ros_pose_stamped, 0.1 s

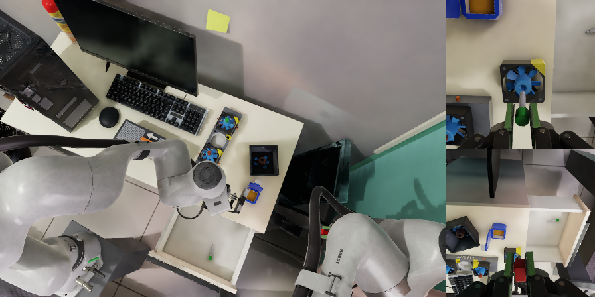R 433 -376 326, -5 26 -96, -98 -18 0, 12. L 410 -31 122, 4 -1 -100, -100 -8 -4, 15. Camera 294 -122 1147, 26 13 -96, 47 -88 1
right_pose: {position: {x: 0.4330, y: -0.3757, z: 0.3258}, orientation: {x: -0.761, y: 0.636, z: 0.102, w: 0.085}}
right_gripper: {position: 0.0121}
left_pose: {position: {x: 0.4101, y: -0.0311, z: 0.1223}, orientation: {x: -0.735, y: 0.678, z: -0.017, w: 0.008}}
left_gripper: {position: 0.0154}

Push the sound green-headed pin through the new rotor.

right_pose: {position: {x: 0.4330, y: -0.3757, z: 0.3260}, orientation: {x: -0.760, y: 0.636, z: 0.102, w: 0.085}}
right_gripper: {position: 0.0004}
left_pose: {position: {x: 0.4109, y: -0.0333, z: 0.1192}, orientation: {x: -0.738, y: 0.675, z: -0.018, w: 0.010}}
left_gripper: {position: 0.0001}
